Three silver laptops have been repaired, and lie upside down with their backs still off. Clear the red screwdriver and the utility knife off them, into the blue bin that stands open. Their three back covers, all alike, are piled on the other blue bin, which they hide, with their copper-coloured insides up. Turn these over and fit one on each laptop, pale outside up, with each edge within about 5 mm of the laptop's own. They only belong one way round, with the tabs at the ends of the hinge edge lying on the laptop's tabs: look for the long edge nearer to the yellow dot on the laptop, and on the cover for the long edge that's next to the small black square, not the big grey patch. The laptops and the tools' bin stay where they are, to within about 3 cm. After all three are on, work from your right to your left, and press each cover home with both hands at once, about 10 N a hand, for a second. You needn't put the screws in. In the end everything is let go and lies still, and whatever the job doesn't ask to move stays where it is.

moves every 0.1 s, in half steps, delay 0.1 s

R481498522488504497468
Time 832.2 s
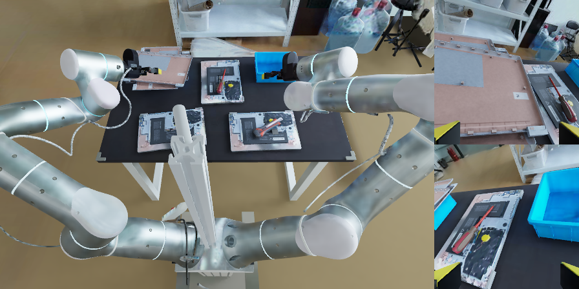C560 R555706459449568553586538535085e621606336 L421696460549564559587464468085e341619327

R464496546477508493468
R457482556482506491480
R454478560482506489500
R452488559476510489500
R455484558482508491500
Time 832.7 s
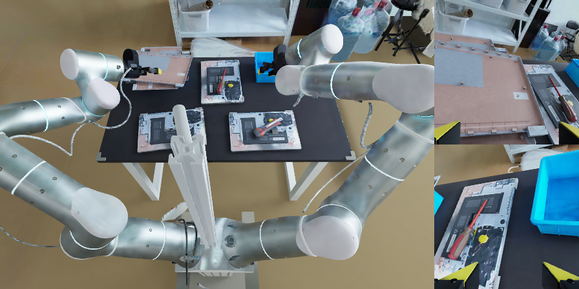C560 R546707469457582539590539518053e608604342 L421696460549564559587464468085e341619327

R447486554484508489500
R440494550479512488500
R442496544483508487500
R435498540487508488500
R431508530483512487500
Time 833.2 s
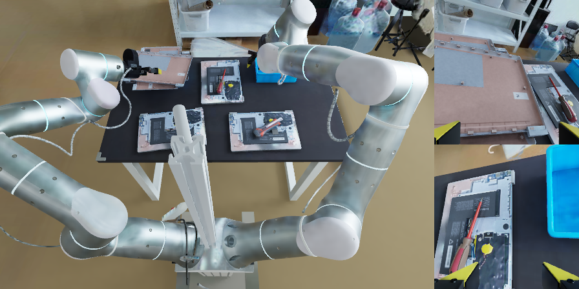C560 R535706478468591527595532503053e590606351 L421696460549564559587464468085e341619327

R430512528483510485500
R425516522487508486500
R423522514487510486500
R423528507488510484500
R442518508493504490500
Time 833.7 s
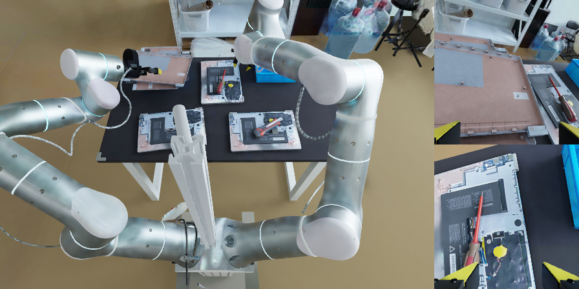C560 R519712481482597515597519488053e571612358 L421696460549564559587464468085e341619327

R443520503494504490500
R442526498493510488500
R430536491490508485500
R442526492494502490500
R451532498498502493500
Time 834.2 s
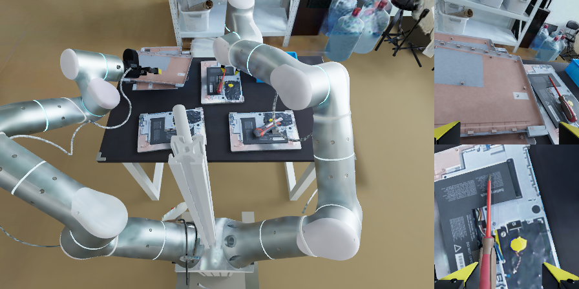C560 R506718480492599509598509482053e556620362 L421696460549564559587464468085e341619327

R457548496496506491500
R456562494494504490500
R469552493494502492500
R486546498
R496540505
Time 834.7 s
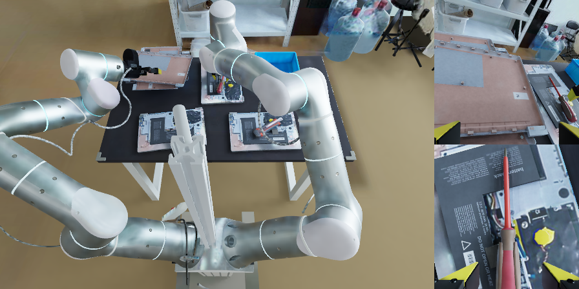C560 R498728479498600506598503478053e548628364 L421696460549564559587464468085e341619327

R501540502
R502538501
R502532501
R502526501
R502522501
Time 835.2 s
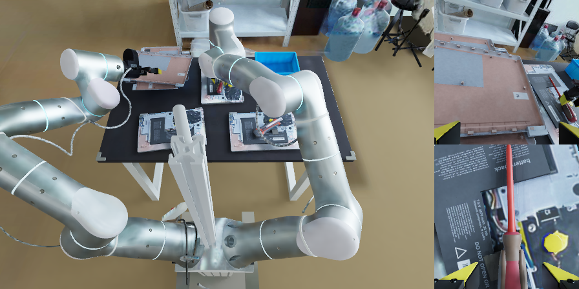C560 R497735479498600506598503478053e546631366 L421696460549564559587464468085e341619327

R502518501
R502518501
R504518501
R504518501
R504514501
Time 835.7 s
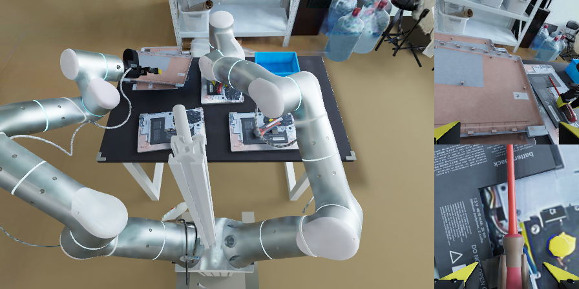C560 R497738479498600506598503478053e546632366 L421696460549564559587464468085e341619327

R502508499
R502504501
hold
hold
R502502501500500500460
R502502501500500500460
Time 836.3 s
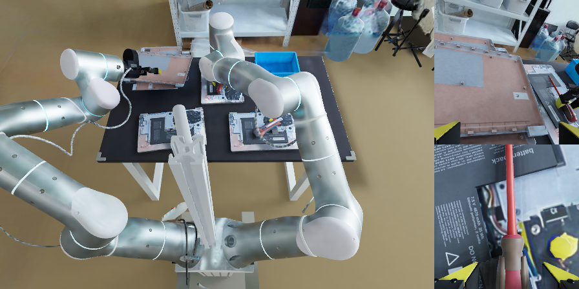C560 R497739479498600506598503478039e546633367 L421696460549564559587464468085e341619327

R502502501500500500461
R502502501500500500473
R502502501500500500473
R502502499500500500473
R502452499
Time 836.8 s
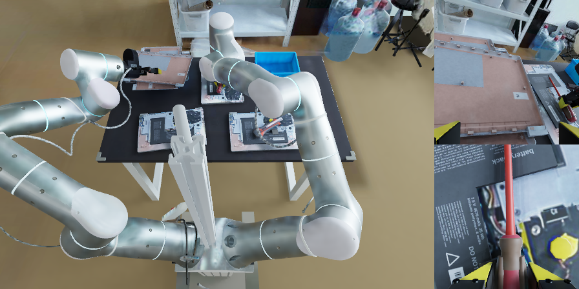C560 R497739479498600506598503478028e546632366 L421696460549564559587464468085e341619327

R502404499
R498364508504502501490
R494346515506504502490
R519378522505520504490
R541412530507532504490
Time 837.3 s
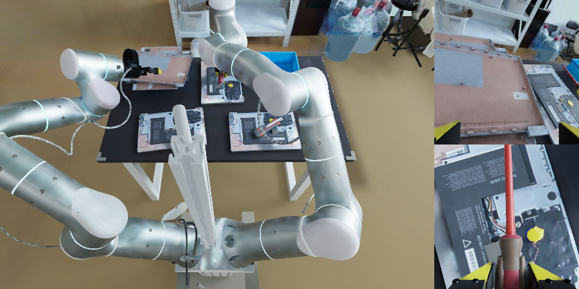C560 R500715480499600506596502472028e549625363 L421696460549564559587464468085e341619327

R567458529504538501490
R571484528502540501490
R571494527502540501490
R573498527502540501490
R575498528503540503490
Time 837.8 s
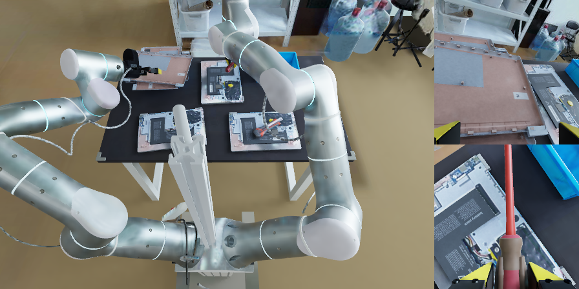C560 R515710486500600508580504440028e552623363 L421696460549564559587464468085e341619327

R575498528503540503490
R576498526502540501490
R575498528502540501490
R573496527502540501490
R575496528502542501490
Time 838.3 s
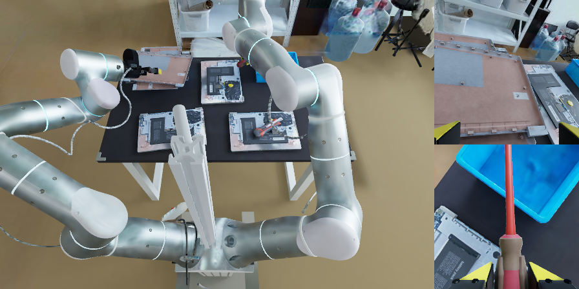C560 R532710492502600509553507415028e556624365 L421696460549564559587464468085e341619327

R575496530504542501490
R573496529504540501490
R573496529502540501490
R573496529502540501490
R572500531504540501490
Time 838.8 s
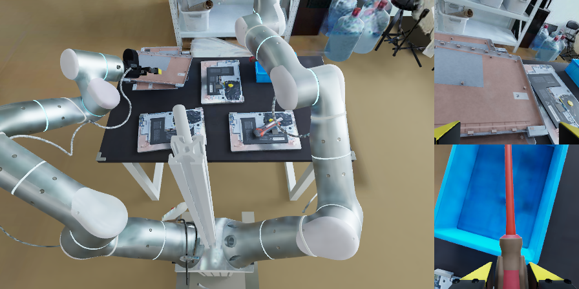C560 R549710499504599510518509402028e559627368 L421696460549564559587464468085e341619327

R573506529504540501490
R554534522502526501490
R535558514500514500490
R517566505498510499490
R508572500
